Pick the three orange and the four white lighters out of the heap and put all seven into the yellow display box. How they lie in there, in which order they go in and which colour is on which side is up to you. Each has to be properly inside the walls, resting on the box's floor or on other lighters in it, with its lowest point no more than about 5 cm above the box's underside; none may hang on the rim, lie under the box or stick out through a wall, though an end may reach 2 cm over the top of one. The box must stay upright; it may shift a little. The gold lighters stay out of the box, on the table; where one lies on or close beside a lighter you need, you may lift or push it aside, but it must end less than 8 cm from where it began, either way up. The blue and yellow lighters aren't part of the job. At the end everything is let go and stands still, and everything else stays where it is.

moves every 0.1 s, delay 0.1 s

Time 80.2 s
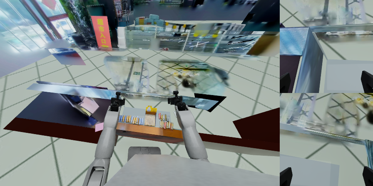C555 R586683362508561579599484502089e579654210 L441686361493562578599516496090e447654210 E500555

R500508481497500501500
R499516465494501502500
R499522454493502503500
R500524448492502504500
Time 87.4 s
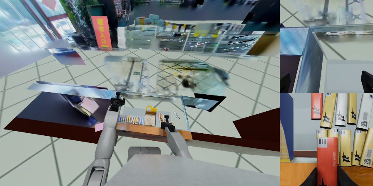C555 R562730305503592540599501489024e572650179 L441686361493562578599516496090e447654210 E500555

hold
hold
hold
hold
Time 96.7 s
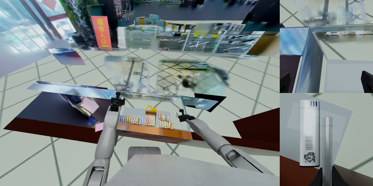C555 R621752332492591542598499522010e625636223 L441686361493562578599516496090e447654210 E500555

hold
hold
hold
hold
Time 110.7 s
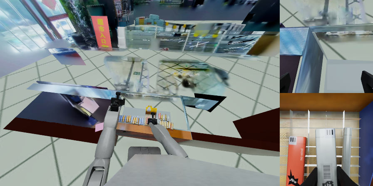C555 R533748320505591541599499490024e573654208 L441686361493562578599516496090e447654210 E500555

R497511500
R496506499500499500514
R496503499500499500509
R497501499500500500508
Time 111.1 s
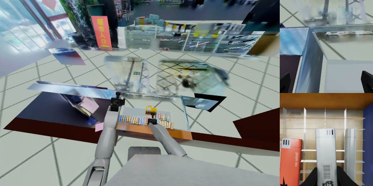C555 R533751321505591542599499490032e572655210 L441686361493562578599516496090e447654210 E500555

R497501498
R497502498
R498502498
hold
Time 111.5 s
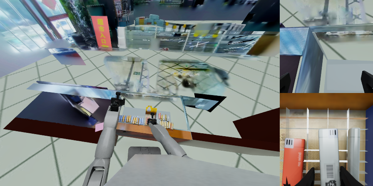C555 R532751321505591542599499490032e572655210 L441686361493562578599516496090e447654210 E500555

hold
hold
R499491496
R499481493
R507468492
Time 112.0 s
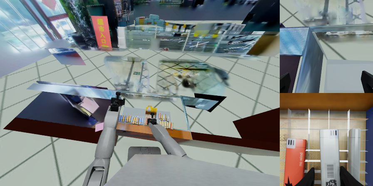C555 R530747322505590543600499491032e573654208 L441686361493562578599516496090e447654210 E500555

R516466486500502501500
R535477491499505500500
R552489498499506499500
R558498503499506499500e517498490
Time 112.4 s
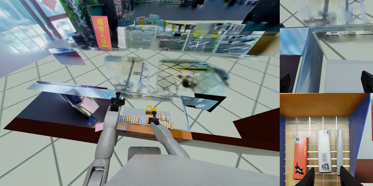C555 R539737319505590542599501485032e577654201 L441686361493562578599516496090e447654210 E500555

R558499506500507499500e515498494
R555501505500507500500
R550502504499506501500
R553502505499506500500
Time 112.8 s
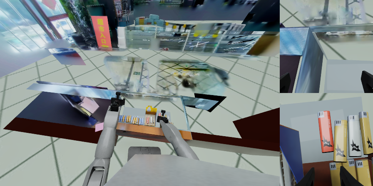C555 R562736322510590542597501476032e584653200 L441686361493562578599516496090e447654210 E500555

R557501507500506499500
R550508508500505499500
R543515509499505500500
R527519509499503500500
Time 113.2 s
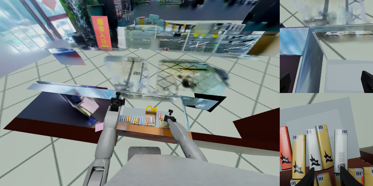C555 R583740323514591539595499468032e590652202 L441686361493562578599516496090e447654210 E500555

R514516512
R505507509
R501501504
hold
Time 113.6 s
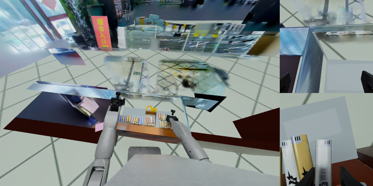C555 R587744327515591539594499467032e592652206 L441686361493562578599516496090e447654210 E500555

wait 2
R500504502
R500507503
R501506503
R501502504
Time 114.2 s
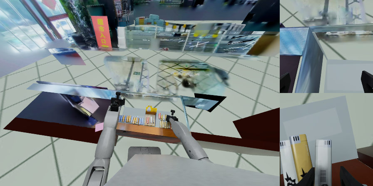C555 R587746327515591539594499467032e592652207 L441686361493562578599516496090e447654210 E500555

R500500504
R500500503
hold
hold
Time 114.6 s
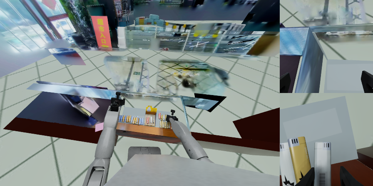C555 R588746327515591539594499467032e592652208 L441686361493562578599516496090e447654210 E500555

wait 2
R496501502
R493502502
R494506503
R498509504
R503510505
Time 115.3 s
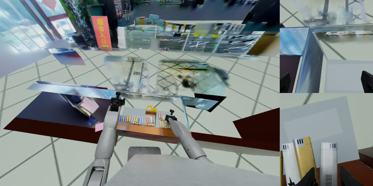C555 R585749328514591539594499467032e590652209 L441686361493562578599516496090e447654210 E500555

R504509506
R502506505
R500504503
R499502502500501500468
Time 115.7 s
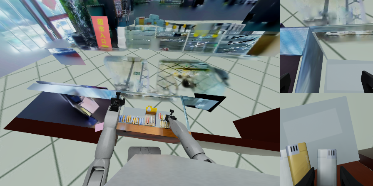C555 R587751330515591539594499467032e590652212 L441686361493562578599516496090e447654210 E500555

R500502500500501500468
R500501500500500500476
R501501499500500500476
R501501499500500500476
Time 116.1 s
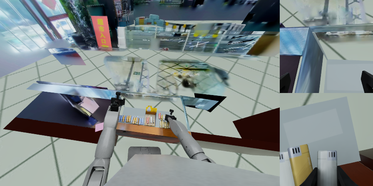C555 R586752331515591540594499467024e589652212 L441686361493562578599516496090e447654210 E500555

hold
R501501498
hold
R499493497
R497484495500499500490
R489474488503495500490
R485473477504493499490
R483475465504491498490
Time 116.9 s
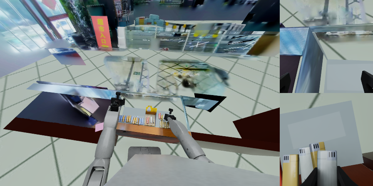C555 R580741330511588546596503472024e591651205 L441686361493562578599516496090e447654210 E500555

R480477459504490498490
R477478460505490498490
R480479465505490498490
R487483475504492499490
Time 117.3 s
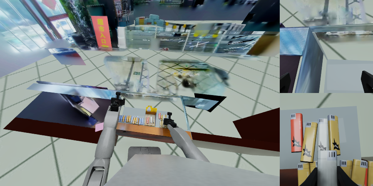C555 R572734317508586551599501484024e597649192 L441686361493562578599516496090e447654210 E500555

R492486482503495499490
R497493491e502497488
R499496497
hold
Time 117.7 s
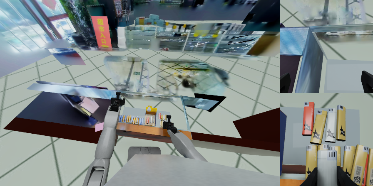C555 R570731310506584554600499491024e601646185 L441686361493562578599516496090e447654210 E500555

R501498500
R500498501
R500498501
R500498501
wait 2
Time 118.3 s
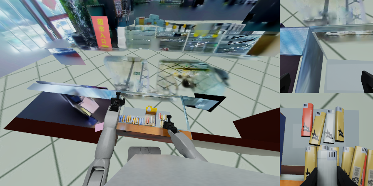C555 R570730310506584554600499491024e601646184 L441686361493562578599516496090e447654210 E500555

hold
hold
R490500503
R479499505
R461499509499501501490
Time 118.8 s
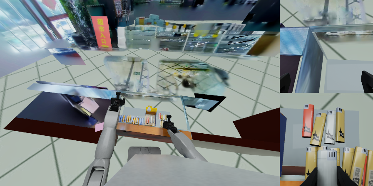C555 R569730310506584555600499490024e599647185 L441686361493562578599516496090e447654210 E500555

R448498513
R440496517499501502490
R440495517499502501490
R441497518
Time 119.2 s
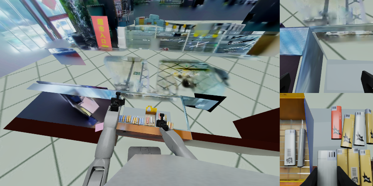C555 R550729314507585553599499489024e586651190 L441686361493562578599516496090e447654210 E500555

R440498517499501501490
R448508517e450505520
R457517518499501501490e454503523
R474531514
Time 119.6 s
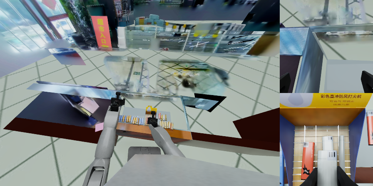C555 R527732321508585552599498487024e569654198 L441686361493562578599516496090e447654210 E500555

R488537513
R502535510
R507531507
R502520504
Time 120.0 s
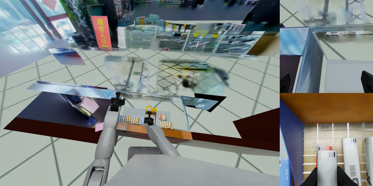C555 R524746324507586551599500486024e562654206 L441686361493562578599516496090e447654210 E500555

R500512503
R500505502500500500514
R500501502500500500509
R500500501500500500508
